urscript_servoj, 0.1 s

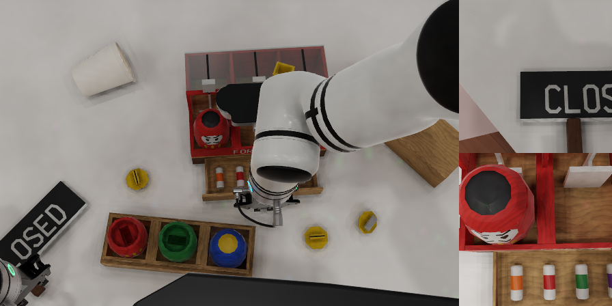R joints 104 106 -22 70 -63 27 80, 305 -46 25, 10 0 -100, -2 -100 0, 12. L joints -52 -65 -1 -119 136 -53 -144, 205 279 58, 9 9 -99, 71 -71 0, 29. Camera 105 21 764, 36 -3 -93, -8 -100 0
servoj([1.8216, 1.8428, -0.3790, 1.2283, -1.0912, 0.4756, 1.3951]) # right
rq_move(207) # right
servoj([-0.9153, -1.1313, -0.0223, -2.0828, 2.3680, -0.9310, -2.5109]) # left
rq_move(138) # left

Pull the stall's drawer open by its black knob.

rq_move(255) # right
rq_move(123) # left
